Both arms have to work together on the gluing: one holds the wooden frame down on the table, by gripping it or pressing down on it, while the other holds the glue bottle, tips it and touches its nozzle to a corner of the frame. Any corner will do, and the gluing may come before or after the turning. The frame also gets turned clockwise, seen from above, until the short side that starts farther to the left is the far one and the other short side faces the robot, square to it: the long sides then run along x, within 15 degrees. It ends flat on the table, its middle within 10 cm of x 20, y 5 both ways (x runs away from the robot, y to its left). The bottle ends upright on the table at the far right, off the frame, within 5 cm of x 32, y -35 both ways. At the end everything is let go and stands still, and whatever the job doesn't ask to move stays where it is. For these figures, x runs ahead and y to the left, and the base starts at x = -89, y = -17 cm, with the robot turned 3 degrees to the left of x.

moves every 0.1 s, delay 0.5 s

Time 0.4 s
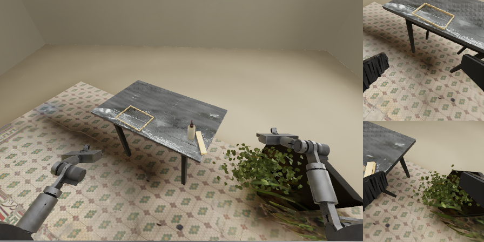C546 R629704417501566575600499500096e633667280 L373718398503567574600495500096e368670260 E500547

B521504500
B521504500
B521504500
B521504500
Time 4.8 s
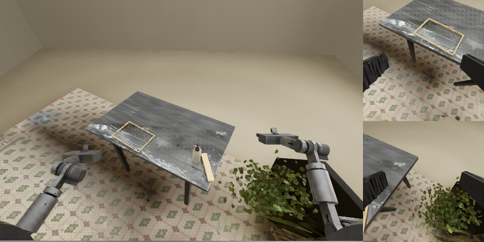C546 R629704417501566575600499500096e633667280 L373718398503567574600495500096e368670260 E500547

B521505500
B521505500
B521505500
B521504500
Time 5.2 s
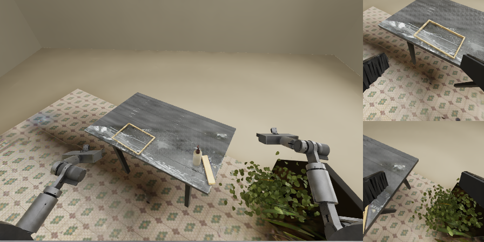C546 R629704417501566575600499500096e633667280 L373718398503567574600495500096e368670260 E500547

B521504500
B521504500
B521504500
B521504500
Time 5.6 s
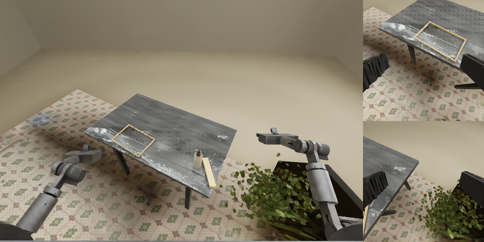C546 R629704417501566575600499500096e633667280 L373718398503567574600495500096e368670260 E500547

B521504500
B521504500
B521504500
B521504500
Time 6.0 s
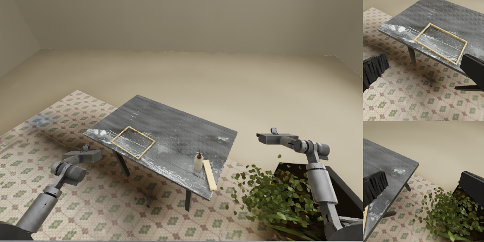C546 R629704417501566575600499500096e633667280 L373718398503567574600495500096e368670260 E500547

B521504500
B521504500
B521504500
B521504500
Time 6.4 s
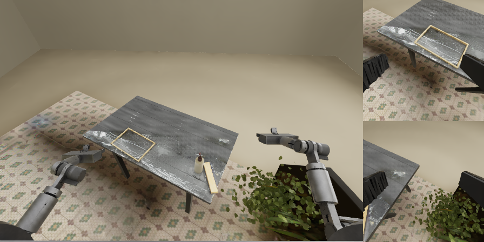C546 R629704417501566575600499500096e633667280 L373718398503567574600495500096e368670260 E500547

B521504500
B521504500
B521504500
B521504500
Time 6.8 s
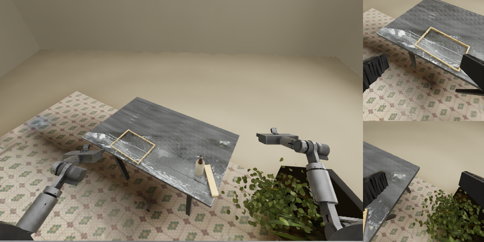C546 R629704417501566575600499500096e633667280 L373718398503567574600495500096e368670260 E500547

B521504500
B521504500
B521504500
B521504500
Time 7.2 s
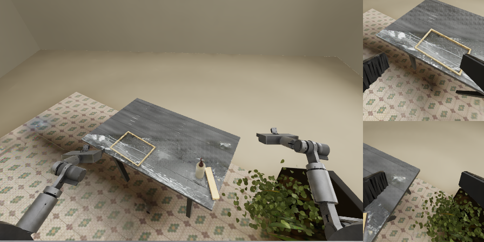C546 R629704417501566575600499500096e633667280 L373718398503567574600495500096e368670260 E500547

B521504500
B521504500
B521504500
B521504500
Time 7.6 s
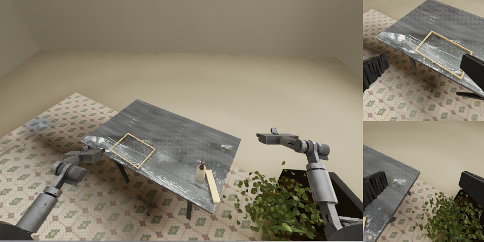C546 R629704417501566575600499500096e633667280 L373718398503567574600495500096e368670260 E500547

B521504500
B521504500
B521504500
B521504500
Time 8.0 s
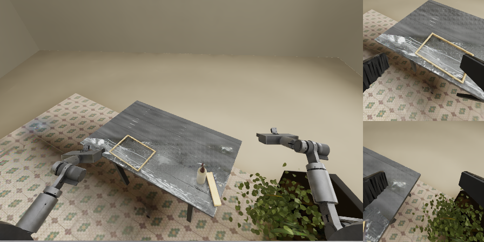C546 R629704417501566575600499500096e633667280 L373718398503567574600495500096e368670260 E500547

B521504500
B521504500
B521504500
B521504500
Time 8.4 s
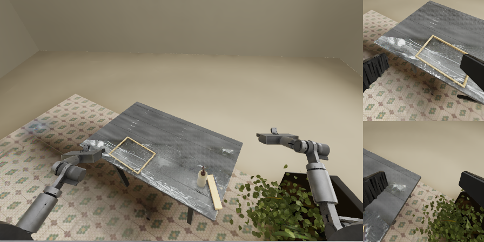C546 R629704417501566575600499500096e633667280 L373718398503567574600495500096e368670260 E500547

B521504500
B522505500
B522505500
B522505500
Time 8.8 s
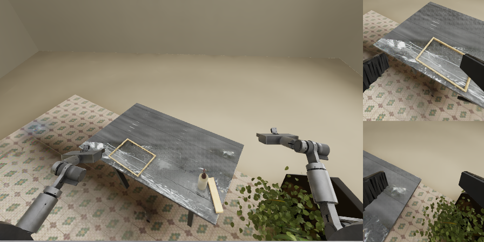C546 R629704417501566575600499500096e633667280 L373718398503567574600495500096e368670260 E500547

B521504500
B521504500
B521504500
B521504500
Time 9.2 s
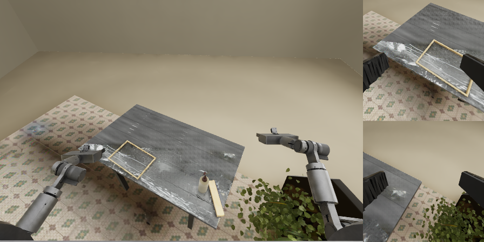C546 R629704417501566575600499500096e633667280 L373718398503567574600495500096e368670260 E500547

B521504500
B521504500
B521504500
B521504500
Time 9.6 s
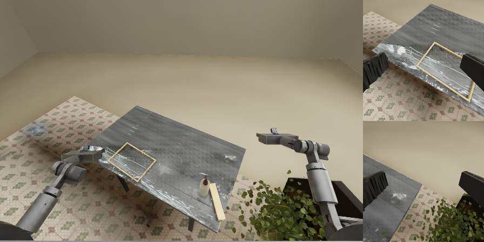C546 R629704417501566575600499500096e633667280 L373718398503567574600495500096e368670260 E500547

B521504500
B521504500
B521504500
B521504500
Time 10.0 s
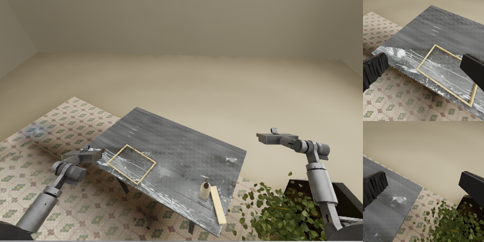C546 R629704417501566575600499500096e633667280 L373718398503567574600495500096e368670260 E500547

B521504500
B521504500
B521504500
B521504500
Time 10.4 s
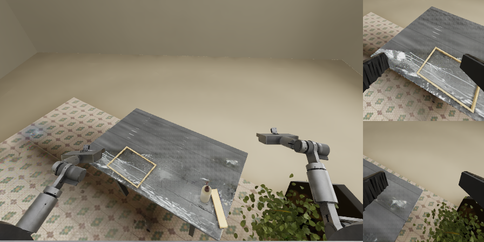C546 R629704417501566575600499500096e633667280 L373718398503567574600495500096e368670260 E500547

B521504500
B521504500
B521504500
B521504500
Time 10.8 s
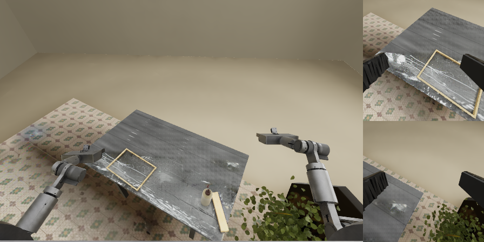C546 R629704417501566575600499500096e633667280 L373718398503567574600495500096e368670260 E500547

B521504500
B516504500
B511503500
B507502500
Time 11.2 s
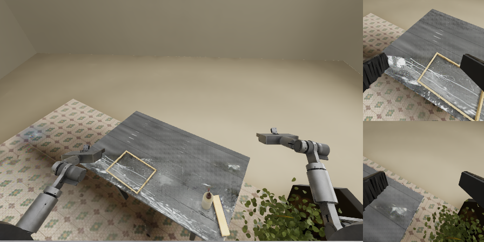C546 R629704417501566575600499500096e633667280 L373718398503567574600495500096e368670260 E500547

hold
hold
hold
hold
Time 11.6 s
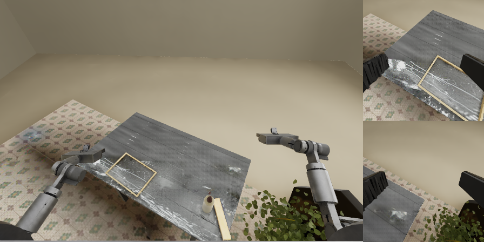C546 R629704417501566575600499500096e633667280 L373718398503567574600495500096e368670260 E500547

hold
L500505500499499499500e501500502
L499516501496496497500e504500508
L498530502492492494500e508500516
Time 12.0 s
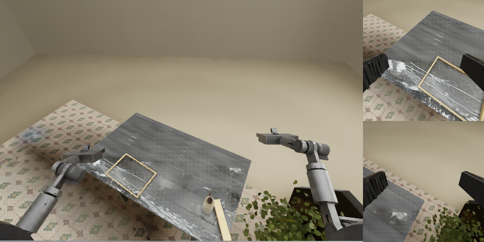C546 R629704417501566575600499500096e633667280 L373718398503567574600495500096e368670261 E500547

L499542501488488492500e511500524
L501550499486485490500e514498530
L504554497484482489500e517497534
L508555492482480489500e518494539
L513553488481479490500e518492540
L517549483480479490500e519490541
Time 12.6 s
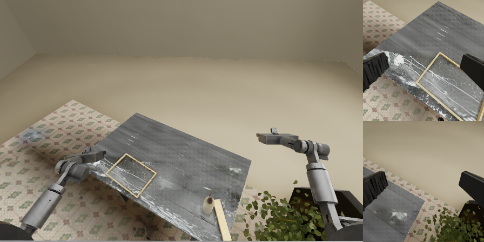C546 R629704417501566575600499500096e633667280 L372728398501574568599489510096e370670266 E500547

L520541480481479491500e518488540
L523533478482480493500e517486537
L524525477483482495500e516485535
L523517478485484496500e513486531
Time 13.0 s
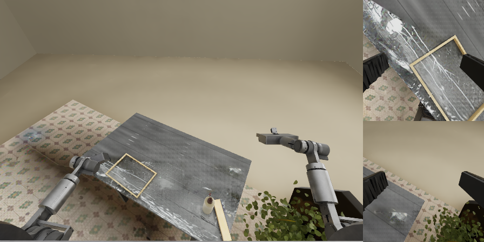C546 R629704417501566575600499500096e633667280 L374752395497589546589481542096e377668280 E500547

L520511481487488498500e510487525
L515507486491491499500e508490519
L509502493495495499500e505494510
L504501497e502498504
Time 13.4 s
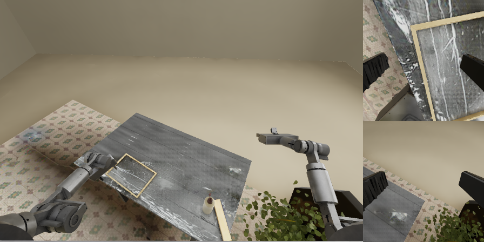C546 R629704417501566575600499500096e633667280 L383770384499598518569488572096e384663296 E500547

hold
hold
hold
hold
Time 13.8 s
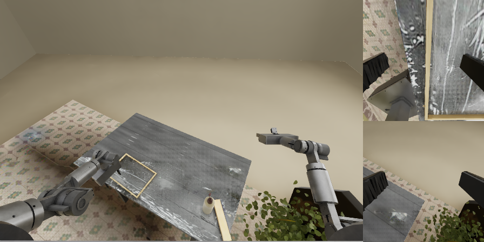C546 R629704417501566575600499500096e633667280 L390774377500600501555499583096e388658305 E500547

L500501500500500500478
L501501501500500500478
L501502502500500500493
L500502501
L500502501500500501477
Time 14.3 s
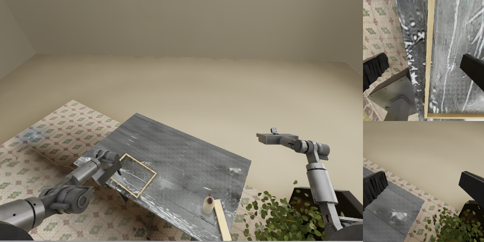C546 R629704417501566575600499500096e633667280 L391774376500600500555500584096e389658307 E500547

L501502501500500501477
L501502502500500500492
L501502501
L500502501500500500478
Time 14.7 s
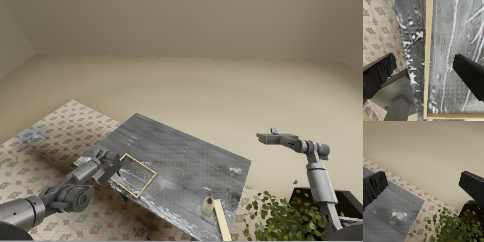C546 R629704417501566575600499500096e633667280 L391775377500600500555500584075e389657307 E500547

L500502501500500500479
L500502501500500500493
L501502501
L500502501
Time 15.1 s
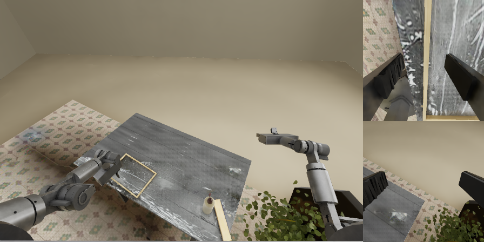C546 R629704417501566575600499500096e633667280 L391775377500600500555500584053e389656309 E500547

L500502501
L500503501
L500502501
L500502501
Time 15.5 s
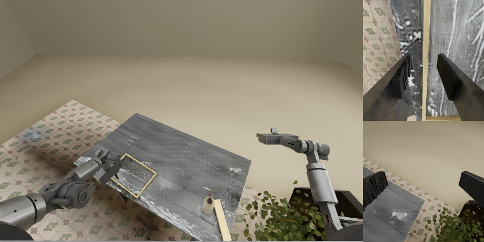C546 R629704417501566575600499500096e633667280 L391776378500600500555500584032e389656310 E500547

L500503500
L500502500
L500502500
L499502500
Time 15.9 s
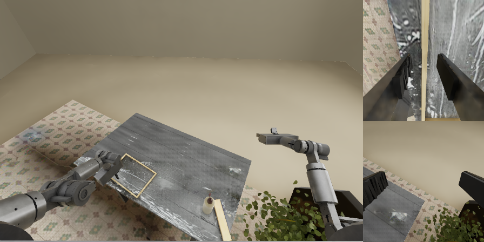C546 R629704417501566575600499500096e633667280 L392777378500600500555500584032e389655312 E500547

L499502500
L500502500
L500502500
L500502500
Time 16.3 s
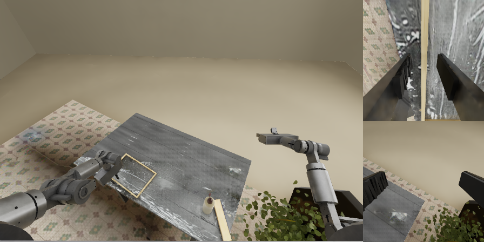C546 R629704417501566575600499500096e633667280 L392778378500600500555500584032e389654313 E500547

L500502501
L500502501
L499502500
L499502500
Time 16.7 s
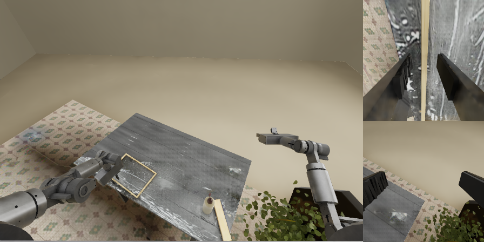C546 R629704417501566575600499500096e633667280 L392779378500600500555500584032e389653314 E500547

L500502500
L500502500
L500502500
L500502500
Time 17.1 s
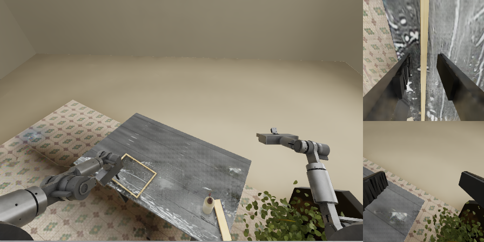C546 R629704417501566575600499500096e633667280 L392779378500600500555500584032e389652315 E500547

L500502500
L499502500
L499502500
L500502500
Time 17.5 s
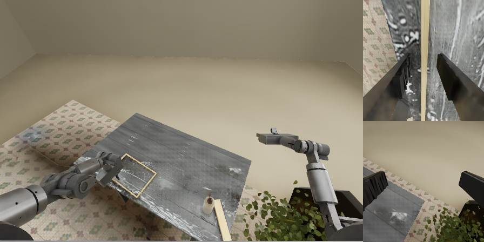C546 R629704417501566575600499500096e633667280 L392780378500600500555500584032e389651317 E500547

L500502500
L500502500
L500502500
hold
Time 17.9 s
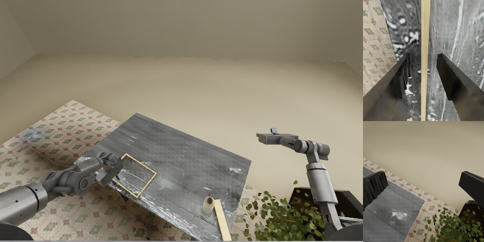C546 R629704417501566575600499500096e633667280 L392781378500600500555500584032e389650318 E500547

L500501501
hold
hold
hold
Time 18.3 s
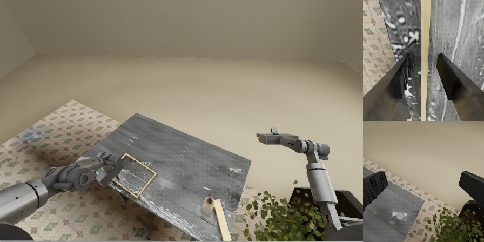C546 R629704417501566575600499500096e633667280 L392782378500600500555500584032e388648321 E500547

Le501502497
Le501502497
hold
hold
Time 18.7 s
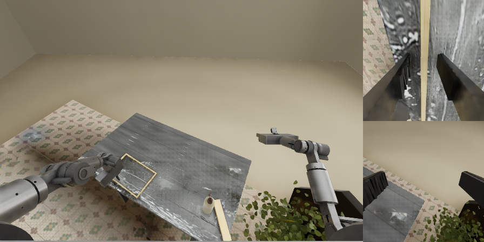C546 R629704417501566575600499500096e633667280 L392782378500600500555500584032e388646323 E500547

hold
hold
hold
hold
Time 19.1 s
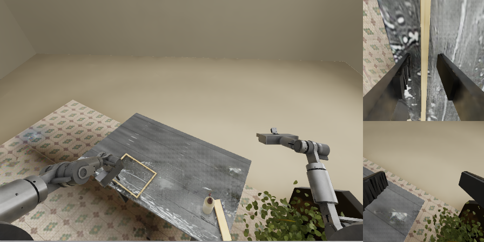C546 R629704417501566575600499500096e633667280 L392782378500600500555500584032e388646323 E500547

L500500500500499500494
L500499500500499500494
L500499500500500500488e504512485
L500500499500501500488e503511487
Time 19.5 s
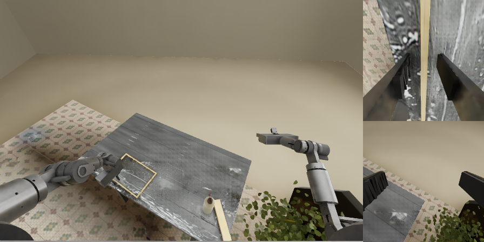C546 R629704417501566575600499500096e633667280 L392782378500600500555500584032e387646324 E500547

L501501497500499499489
L497499501500500501491
L497500499500500501493e502500498
L498499500500500500494
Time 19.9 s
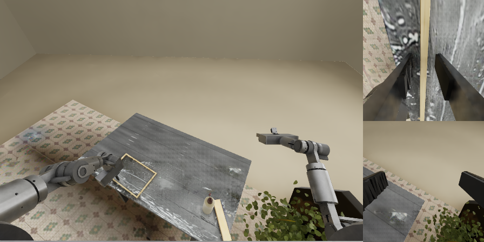C546 R629704417501566575600499500096e633667280 L391782379499600500555500584023e387647323 E500547

L499500500500501500495
L501500500500500500495
L503494500500501500504
L506487500500502500500
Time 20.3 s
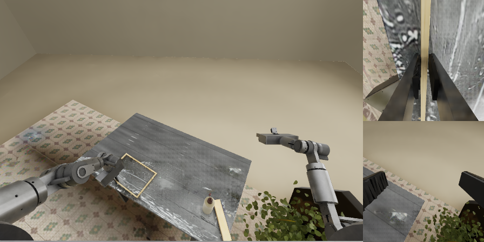C546 R629704417501566575600499500096e633667280 L392782378500600500554500584009e388648321 E500547

L511491501501505500500
L516497502500508499500
L516498503500508499500
L514497504500507499500
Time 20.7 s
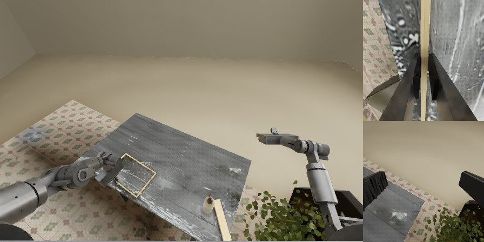C546 R629704417501566575600499500096e633667280 L391781378499600500555501584009e388649320 E500547

L514498502500507500500
L515499504500508500500
L516500503500508499500
L515499504500507499500e506489512
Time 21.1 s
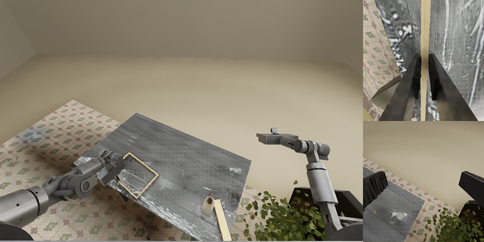C546 R629704417501566575600499500096e633667280 L395778379499600500562500579009e392652315 E500547

L515500503500507500500
L516499504500507500500
L514499504500507500500
L513499504500506500500
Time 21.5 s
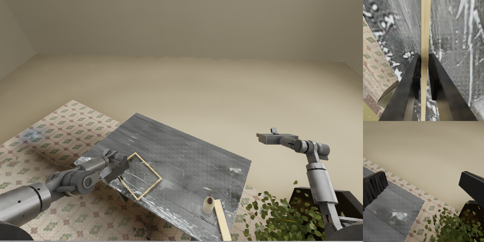C546 R629704417501566575600499500096e633667280 L401778380500600500570500571009e394649318 E500547

L508501502500504500500
L509501501500504500500
L512501502499506500500e511503501
L514501503499507500500
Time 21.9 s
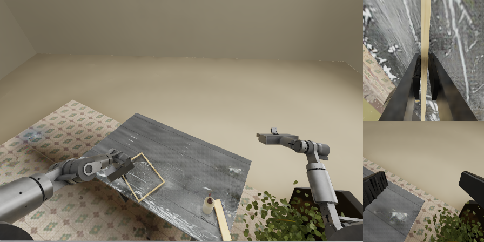C546 R629703417501566575600499500096e633667280 L407777381500600500578500563009e395644325 E500547

L513501504501507500500
L509501502500504499500
R500498500 L509501502500504500500
R500498500 L512501503500506500500
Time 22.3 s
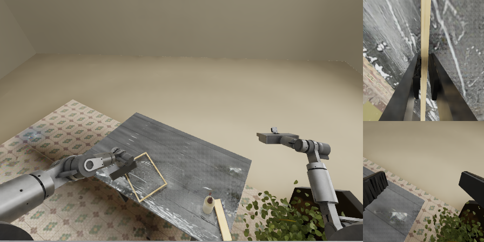C546 R629702417501567575600499500096e633667281 L412775382500600500582500557009e397641326 E500547

R500498500 L514501502500507500500
L513501503500506500500
R500498500 L511501502499504500500
L511502503500505500500
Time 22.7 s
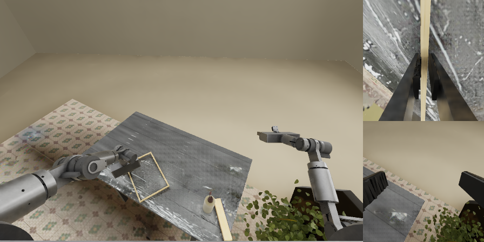C546 R629699417501566575600499500096e633667281 L417772383500600500587500549009e401640327 E500547

R500498500 L513501503500506500500
R500497500 L513501502500506500500
R500497500 L513501503500506500500
R500497499 L512501502500505500500
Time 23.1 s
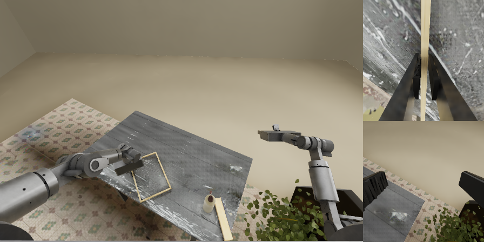C546 R629696417501567575600499500096e633666282 L422769384500600500591500541009e404638328 E500547

L513502503500505500500
R500497500 L513501501499506500500
R500498500 L514502503500506500500
R500497500 L514501503500505500500
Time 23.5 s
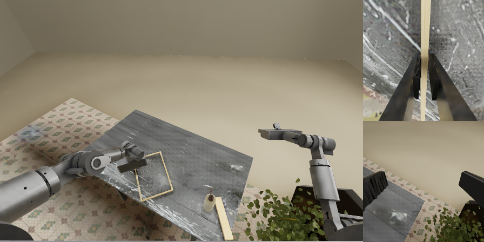C546 R629693417501566575600499500096e633666283 L428766386500600500594500533009e406636329 E500547

R500497500 L513501502500505500500
R500496500 L513501502500506499500
R500496499 L513502501499506500500e508501505
R500497500 L513502503500505500500
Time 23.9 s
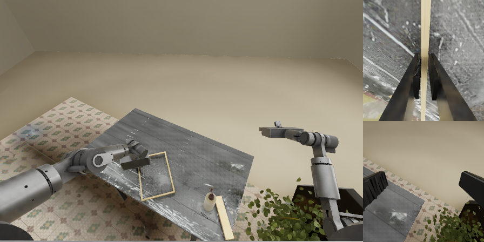C546 R629690417501566575600499500096e633666284 L433762386500600500597500525009e409634329 E500547

R500498500 L513501503501505500500
R500496500 L513501500500505500500e508501504
R500496500 L509502501500504500500e505502503
R500497500 L507502502500503500500
